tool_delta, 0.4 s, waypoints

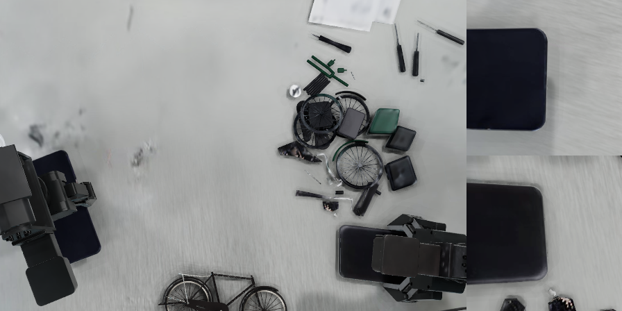R 238 871 -16, -34 94 4, 11 0 99, 78. L -251 839 54, -1 100 -1, -93 -1 -37, 73. Camera 878, 0 99 15, 100 0 0

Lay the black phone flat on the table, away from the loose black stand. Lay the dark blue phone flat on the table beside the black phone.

R500500500500500500459 L483441495501500450458
